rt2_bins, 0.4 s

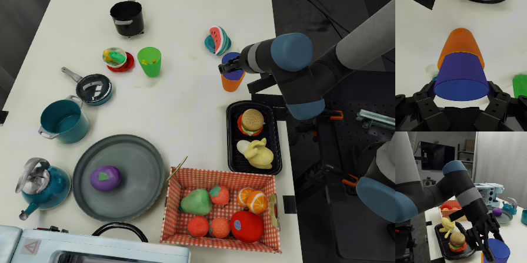R 419 -292 118, 33 -55 -77, 86 51 0, 74. Camera 499 274 750, 2 -46 -89, -100 -7 1

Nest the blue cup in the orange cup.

0 129 128 124 128 128 128 153
